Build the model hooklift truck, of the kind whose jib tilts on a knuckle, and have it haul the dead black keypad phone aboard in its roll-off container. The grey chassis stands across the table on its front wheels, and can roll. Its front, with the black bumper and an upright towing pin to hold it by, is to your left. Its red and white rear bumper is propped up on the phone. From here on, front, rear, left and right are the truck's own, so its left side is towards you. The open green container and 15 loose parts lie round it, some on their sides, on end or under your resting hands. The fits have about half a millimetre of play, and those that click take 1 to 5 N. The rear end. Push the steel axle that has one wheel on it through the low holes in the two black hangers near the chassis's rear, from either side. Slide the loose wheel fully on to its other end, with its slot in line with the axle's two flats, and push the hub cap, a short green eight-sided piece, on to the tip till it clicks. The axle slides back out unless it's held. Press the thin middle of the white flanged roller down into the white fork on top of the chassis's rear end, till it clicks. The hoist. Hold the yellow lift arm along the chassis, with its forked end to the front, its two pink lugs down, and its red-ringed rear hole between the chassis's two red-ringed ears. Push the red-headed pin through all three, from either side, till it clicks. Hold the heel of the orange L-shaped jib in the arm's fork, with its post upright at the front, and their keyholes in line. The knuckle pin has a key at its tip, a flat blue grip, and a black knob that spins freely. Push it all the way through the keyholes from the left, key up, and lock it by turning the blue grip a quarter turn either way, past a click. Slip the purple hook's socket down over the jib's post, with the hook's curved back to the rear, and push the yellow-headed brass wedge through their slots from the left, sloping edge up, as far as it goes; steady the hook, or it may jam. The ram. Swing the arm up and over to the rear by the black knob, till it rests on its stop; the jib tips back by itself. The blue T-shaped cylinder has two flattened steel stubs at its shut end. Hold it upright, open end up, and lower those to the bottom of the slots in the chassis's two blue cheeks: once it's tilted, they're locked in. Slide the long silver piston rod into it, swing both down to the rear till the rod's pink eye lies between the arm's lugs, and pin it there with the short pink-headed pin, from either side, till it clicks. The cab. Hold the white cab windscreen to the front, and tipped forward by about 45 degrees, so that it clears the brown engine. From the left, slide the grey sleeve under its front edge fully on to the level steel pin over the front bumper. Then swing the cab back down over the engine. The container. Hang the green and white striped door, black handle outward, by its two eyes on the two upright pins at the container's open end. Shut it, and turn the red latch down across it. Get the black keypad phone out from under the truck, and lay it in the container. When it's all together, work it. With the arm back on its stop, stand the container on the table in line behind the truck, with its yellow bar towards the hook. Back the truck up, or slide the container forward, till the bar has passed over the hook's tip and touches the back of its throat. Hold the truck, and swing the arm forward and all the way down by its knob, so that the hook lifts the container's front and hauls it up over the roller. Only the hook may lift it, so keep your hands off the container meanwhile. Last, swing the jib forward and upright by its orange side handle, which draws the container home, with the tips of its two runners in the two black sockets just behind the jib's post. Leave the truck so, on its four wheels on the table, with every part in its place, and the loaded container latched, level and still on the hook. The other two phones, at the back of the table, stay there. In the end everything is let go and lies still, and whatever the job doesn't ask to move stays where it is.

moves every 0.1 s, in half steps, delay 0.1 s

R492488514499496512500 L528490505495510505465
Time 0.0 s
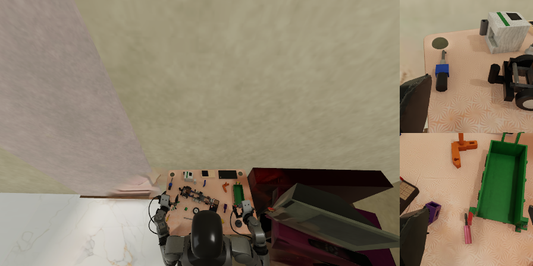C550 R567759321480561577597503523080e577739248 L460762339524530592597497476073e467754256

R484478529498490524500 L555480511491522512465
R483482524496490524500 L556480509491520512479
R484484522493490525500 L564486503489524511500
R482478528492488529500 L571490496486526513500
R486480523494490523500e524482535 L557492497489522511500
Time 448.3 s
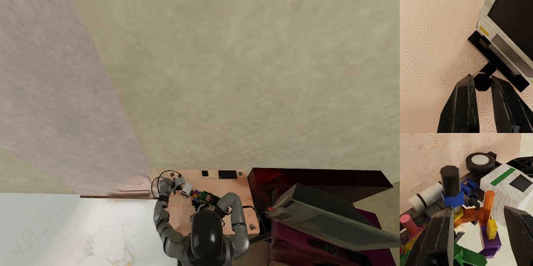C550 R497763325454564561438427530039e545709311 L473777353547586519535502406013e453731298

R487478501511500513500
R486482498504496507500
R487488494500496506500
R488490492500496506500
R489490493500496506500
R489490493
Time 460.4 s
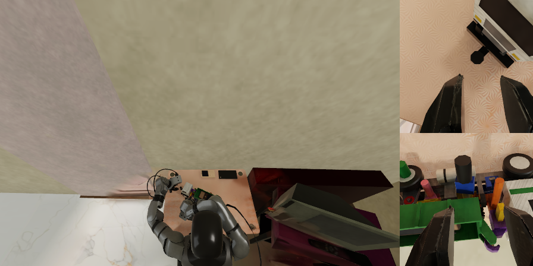C550 R493760325514591540412493546039e519688301 L468769351547586518535501406028e446725296

hold
hold
hold
hold
hold
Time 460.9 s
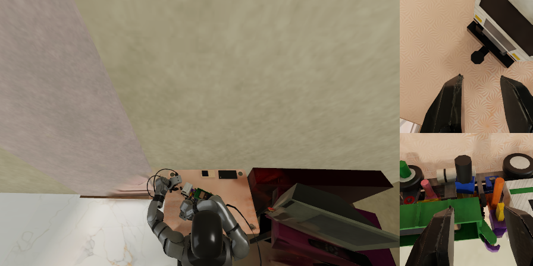C550 R493760325514591540412493546039e519688301 L468769351547586518535501406028e446725296

hold
hold
hold
hold
hold
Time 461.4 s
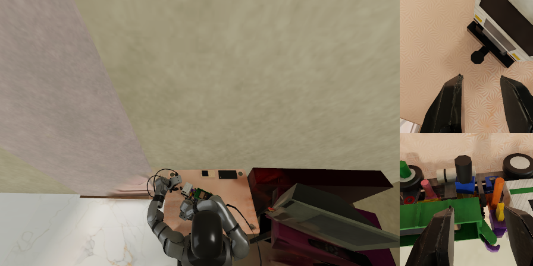C550 R493760325514591540412493546039e519688301 L468769351547586518535501406028e446725296

done
